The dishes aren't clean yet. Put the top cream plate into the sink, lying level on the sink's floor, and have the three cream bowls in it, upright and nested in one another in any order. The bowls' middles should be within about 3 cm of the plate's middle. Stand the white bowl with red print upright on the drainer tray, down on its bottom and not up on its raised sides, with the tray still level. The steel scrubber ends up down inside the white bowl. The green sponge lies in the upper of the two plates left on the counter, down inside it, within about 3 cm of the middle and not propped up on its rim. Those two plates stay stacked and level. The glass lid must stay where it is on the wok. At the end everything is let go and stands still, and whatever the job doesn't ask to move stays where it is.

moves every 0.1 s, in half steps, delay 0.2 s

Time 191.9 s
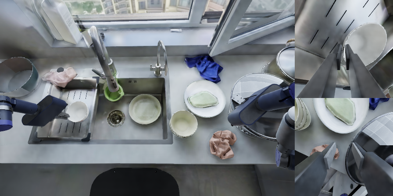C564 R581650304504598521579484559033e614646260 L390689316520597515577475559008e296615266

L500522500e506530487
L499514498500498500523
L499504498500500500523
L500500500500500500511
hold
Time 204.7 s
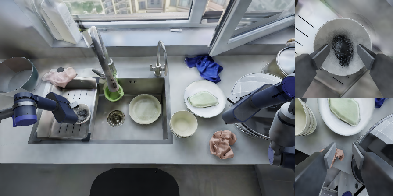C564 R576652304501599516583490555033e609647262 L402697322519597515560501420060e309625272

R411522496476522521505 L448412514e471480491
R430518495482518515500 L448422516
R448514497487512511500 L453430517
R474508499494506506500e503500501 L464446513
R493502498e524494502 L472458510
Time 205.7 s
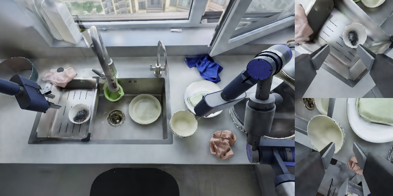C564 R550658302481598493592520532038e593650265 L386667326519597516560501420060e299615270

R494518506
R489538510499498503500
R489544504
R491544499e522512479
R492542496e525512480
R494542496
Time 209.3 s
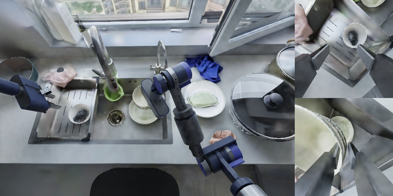C564 R497679324491598517546519413016e548654256 L386667326519597515560501420060e300615270

R498590505
R500590506
R500588506e523520481
R499572504e519514489
R501554504
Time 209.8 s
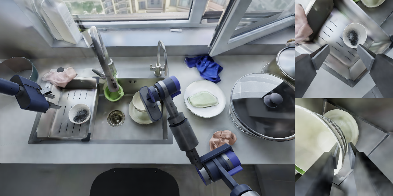C564 R494700326492598518540519410016e548659250 L386667326519597515560501420060e300615270

R501526502
R500506500
hold
hold
R499522503
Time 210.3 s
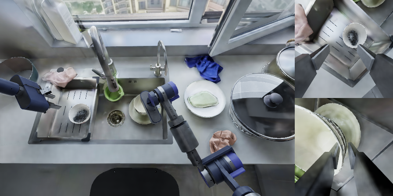C564 R494712327492598517541519411016e550661247 L386667326519597515560501420060e300615270

R499542503
R499542498
R499532498
R500526500
R500524500
R500512500500500500520
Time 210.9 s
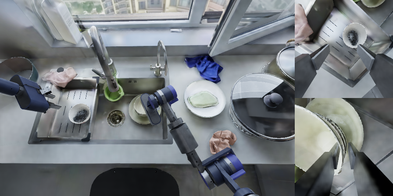C564 R494720327492598518540519411016e551662246 L386667326519597515560501420060e300615270

R500502500500500500520
R502500499500500500512
hold
hold
hold
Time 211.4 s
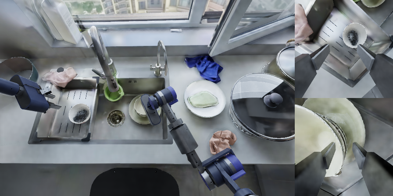C564 R494722327492598518540520411036e551663245 L386667326519597515560501420060e300615270

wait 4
R501474496
R503448490
R506436487
R508434487
R509424478
R511414471
R516400462
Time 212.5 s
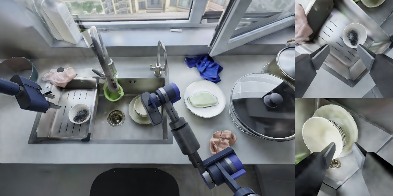C564 R495707324492598518541520411036e551662247 L386667326519597515560501420060e300615270

R518390455
R517398458
R514406463
R511430473
R508450480
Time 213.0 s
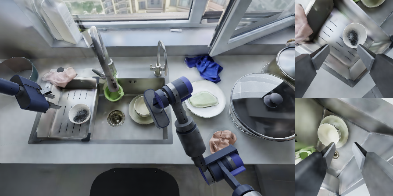C564 R500681314492598518541520411036e550660250 L386667326519597515560501420060e300615270

R505474490
R501492497
hold
hold
hold
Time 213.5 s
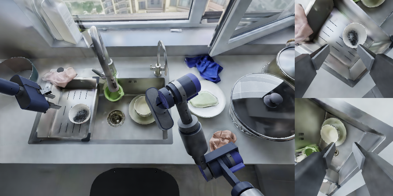C564 R502672310492598518540520411036e549658253 L386667326519597515560501420060e300615270

hold
hold
hold
hold
hold
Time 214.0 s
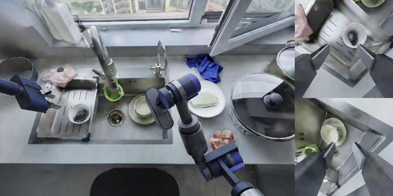C564 R502672310492598518540520411036e549658253 L386667326519597515560501420060e300615270

hold
hold
hold
hold
hold
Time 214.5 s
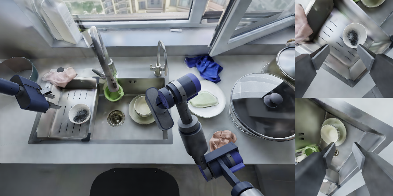C564 R502672310492598518540520411036e549658253 L386667326519597515560501420060e300615270

done
